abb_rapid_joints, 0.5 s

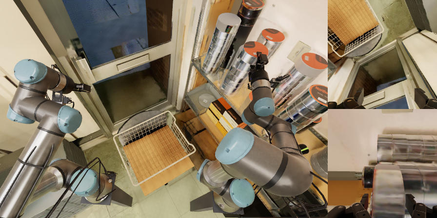R joints 58 -94 127 -213 -64 -90, 590 -429 378, 99 -10 0, 0 0 -100, 68. L joints 73 -127 112 -102 -81 -16, 369 427 314, 47 1 -88, -3 100 0, 88. Camera -119 11 966, 54 1 -84, 6 -100 2
T_ROB_R: MoveAbsJ [58.2,-93.9,127.2,-213.5,-64.2,-89.9], vmax, fine, tool0;
T_ROB_R: g_MoveTo 67.8;
T_ROB_L: MoveAbsJ [73.1,-126.6,112.5,-102.3,-81.4,-16.3], vmax, fine, tool0;
T_ROB_L: g_MoveTo 87.6;

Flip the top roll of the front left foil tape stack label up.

T_ROB_R: MoveAbsJ [55.3,-102.7,127.9,-205.4,-61.3,-89.9], vmax, fine, tool0;
T_ROB_R: g_MoveTo 87.3;
